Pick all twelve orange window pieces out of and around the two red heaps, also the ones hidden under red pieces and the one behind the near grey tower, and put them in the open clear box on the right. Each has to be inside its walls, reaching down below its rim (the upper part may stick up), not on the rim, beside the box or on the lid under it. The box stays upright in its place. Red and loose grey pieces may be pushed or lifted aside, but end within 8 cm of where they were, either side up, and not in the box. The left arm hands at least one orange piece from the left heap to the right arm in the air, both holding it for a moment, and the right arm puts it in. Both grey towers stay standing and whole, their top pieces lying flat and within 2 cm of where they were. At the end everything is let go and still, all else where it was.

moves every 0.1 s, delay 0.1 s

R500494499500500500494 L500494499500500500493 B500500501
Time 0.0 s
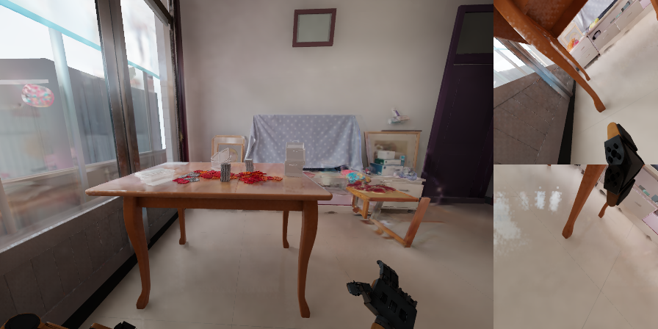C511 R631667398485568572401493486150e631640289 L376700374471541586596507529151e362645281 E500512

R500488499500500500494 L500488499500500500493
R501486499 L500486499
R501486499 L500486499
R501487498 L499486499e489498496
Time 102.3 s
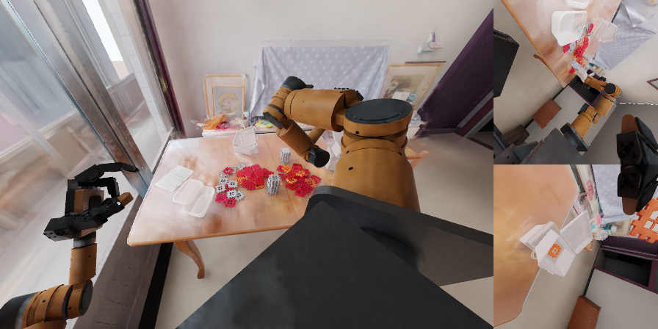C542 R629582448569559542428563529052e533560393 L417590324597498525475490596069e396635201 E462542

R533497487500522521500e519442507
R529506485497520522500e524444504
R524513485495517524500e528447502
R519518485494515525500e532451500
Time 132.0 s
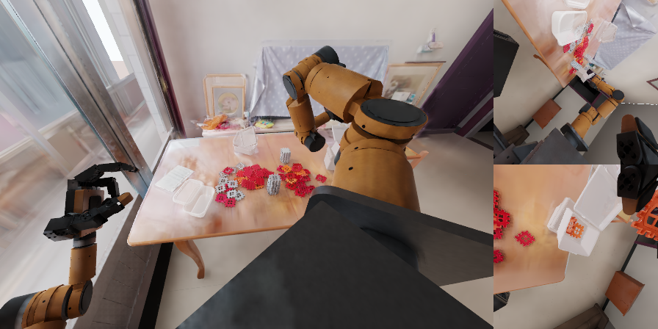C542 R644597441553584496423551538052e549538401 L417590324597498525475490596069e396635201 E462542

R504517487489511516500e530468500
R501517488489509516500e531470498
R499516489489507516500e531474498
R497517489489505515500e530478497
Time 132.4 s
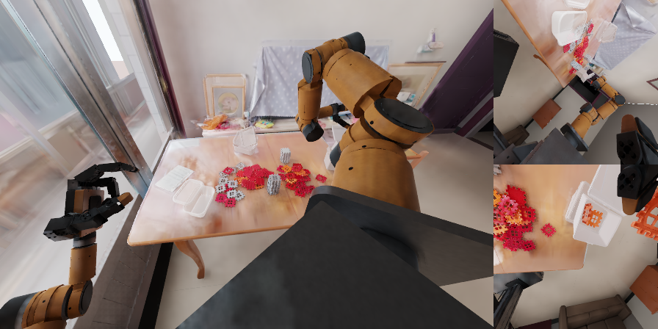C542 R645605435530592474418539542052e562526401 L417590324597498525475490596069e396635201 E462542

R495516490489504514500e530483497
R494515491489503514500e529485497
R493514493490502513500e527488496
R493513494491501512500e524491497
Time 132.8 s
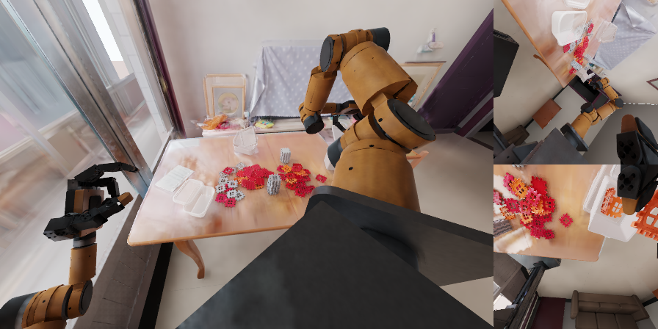C542 R642611431510590457413529540052e574519399 L417590324597498525475490596069e396635201 E462542

R493512495492500511500e522492496
R493509496493499510500e520494496
R493508496494499508500e517495497
R494507497496499507500e514497498
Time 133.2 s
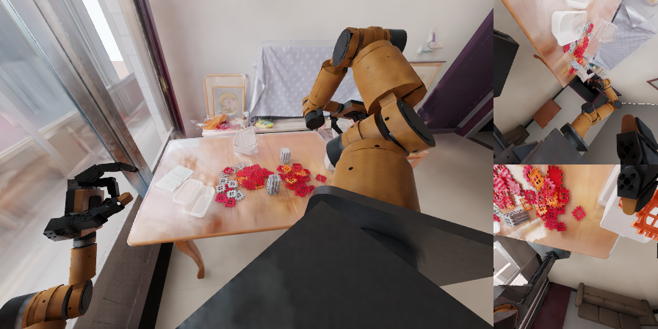C542 R640615429497585447409520536052e582517398 L417590324597498525475490596069e396635201 E462542

R496506498497499506500e511498498
R497503499497500504500e508499499
R498502499e505500500
Re502500500
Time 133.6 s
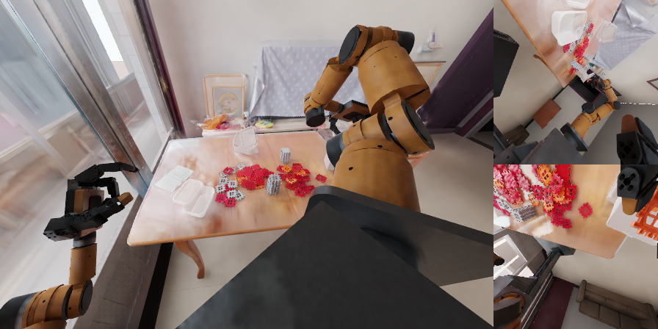C542 R638617428492582444408516535051e586516397 L417590324597498525475490596069e396635201 E462542

hold
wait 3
R500506500
R500512500
R500510500
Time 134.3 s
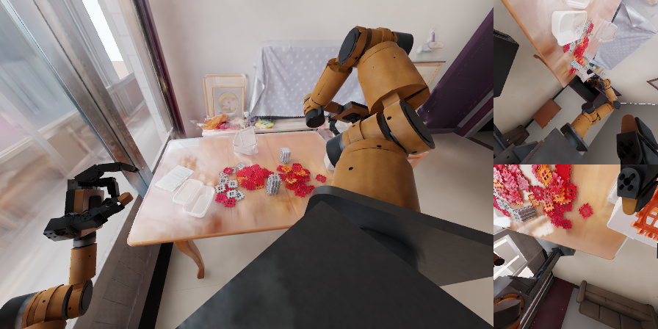C542 R638620429492582444408515535052e586517398 L417590324597498525475490596069e396635201 E462542

R500507500
R501507500
R501505499
R500503499
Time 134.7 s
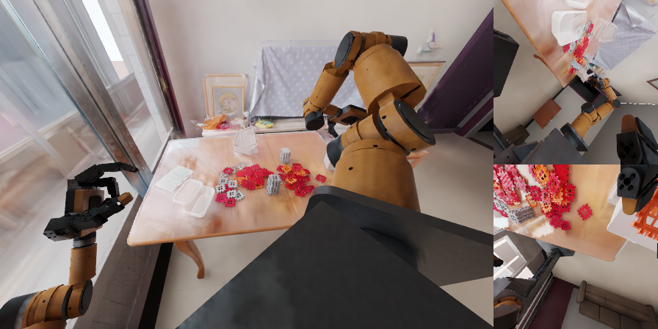C542 R638622428492582444408515535052e584519400 L417590324597498525475490596069e396635201 E462542

R500501500500500500519
R500500500500500500519
R500500500500500500505
hold
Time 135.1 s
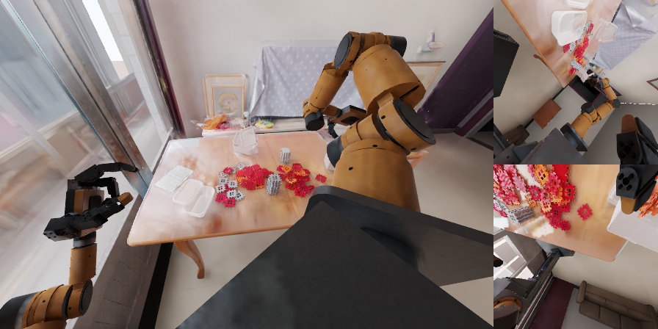C542 R638623428492582444408515535069e584520400 L417590324597498525475490596069e396635201 E462542

hold
hold
hold
R500497500
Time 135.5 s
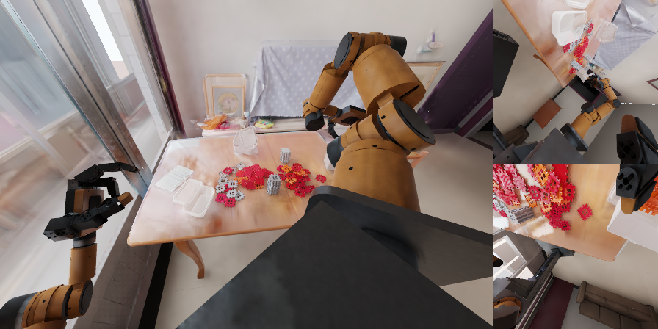C542 R638623428492582444408515535068e584519400 L417590324597498525475490596069e396635201 E462542

R500494500
R500490501
R500487501
R499487500
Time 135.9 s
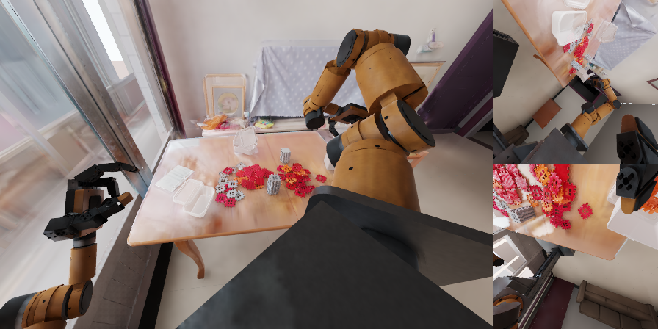C542 R638619428493582443408516535068e586517398 L417590324597498525475490596069e396635201 E462542

R499487500
R500486500
R500486501
R499486501
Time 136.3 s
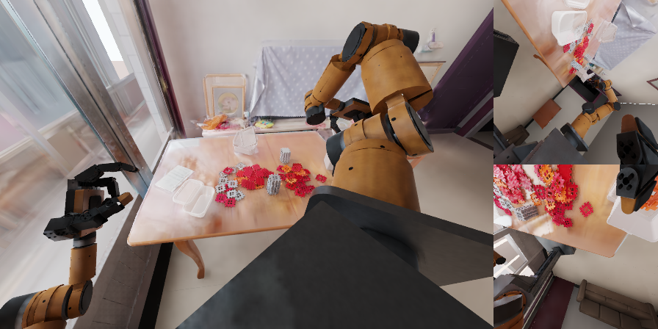C542 R638613428492582443408516535068e588514395 L417590324597498525475490596069e396635201 E462542

R499487500
R500494500
hold
hold
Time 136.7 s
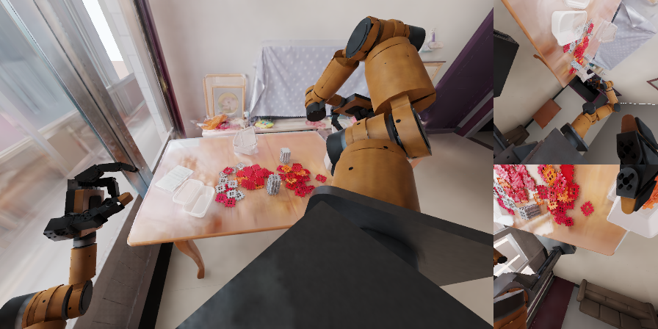C542 R638610428492582444408515535068e588512394 L417590324597498525475490596069e396635201 E462542

hold
R498498502501499499500e497499500
R493493507503498497500e486498499
R486489514506496494500e472497499
R478486520510493491500e459498499
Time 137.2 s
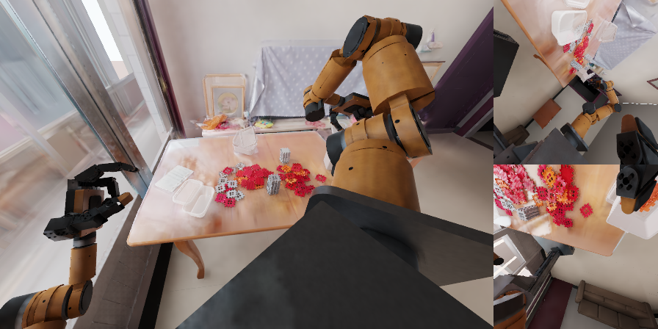C542 R635607432498586448407518533068e581512393 L417590324597498525475490596069e396635201 E462542

R469487522511491489500e447502498
R460492522511488488500e438509497
R451501519510485487500e431518494
R444513513509482488500e427528491
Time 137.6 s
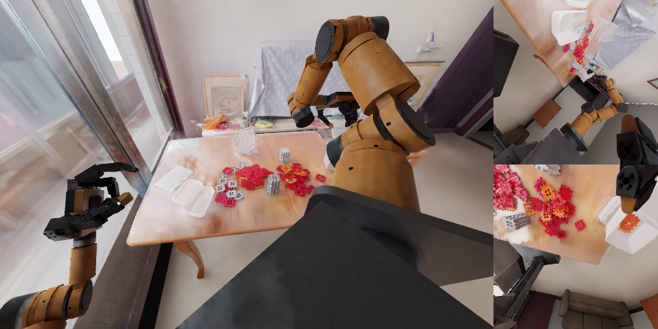C542 R618604442521592466407529521068e557516391 L417590324597498525475490596069e396635201 E462542

R442528505507480489500e428539486
R443541493503480490500e432548482
R448553481500480492500e439555478
R456560470497480494500e447558474
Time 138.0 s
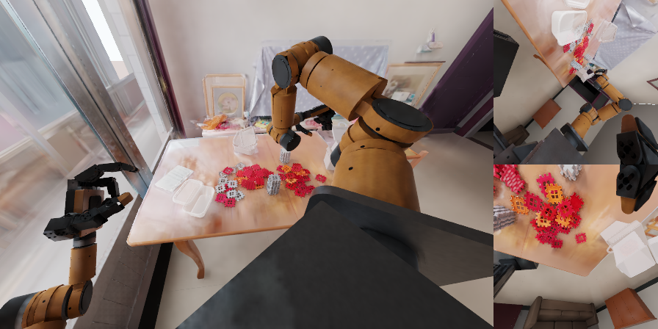C542 R593621440540590483409540496068e529534385 L417590324597498525475490596069e396635201 E462542

R466563460494482496500e457558471
R476561453493484497500e467555470
R485554451493487498500e476550472
R493544455493490499500e484540475
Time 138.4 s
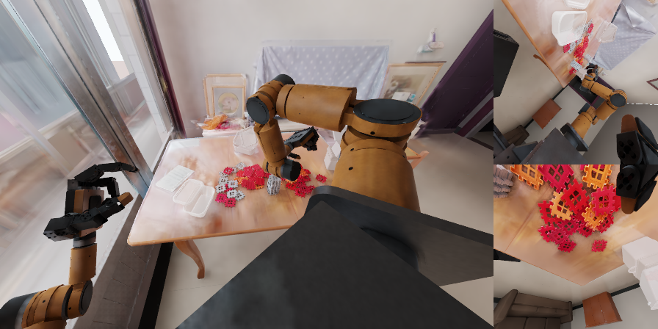C542 R581646422547587486414542471068e513556374 L417590324597498525475490596069e396635201 E462542

R498532465494493499500e490529481
R500518478496496499500e495517489
R500507491e498506496
hold
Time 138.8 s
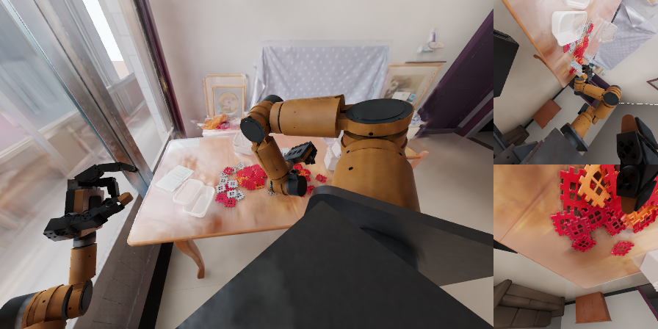C542 R581655412549586485416541463068e510566368 L417590324597498525475490596069e396635201 E462542

hold
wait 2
R501505499
R502510498
R501509498
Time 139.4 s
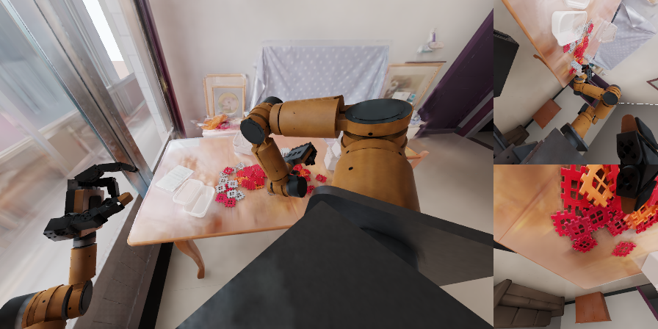C542 R581657411549586485416541463068e510568368 L417590324597498525475490596069e396635201 E462542

R500506499
R495504500
R489503500
R487503500
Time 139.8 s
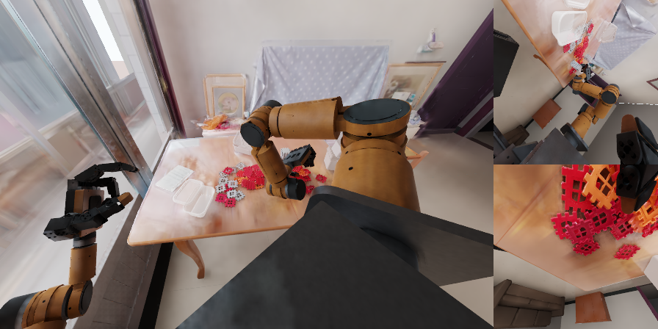C542 R579659411549586484417541463068e510570367 L417590324597498525475490596069e396635201 E462542

R487503500
R487503500
R488504500
R488505500
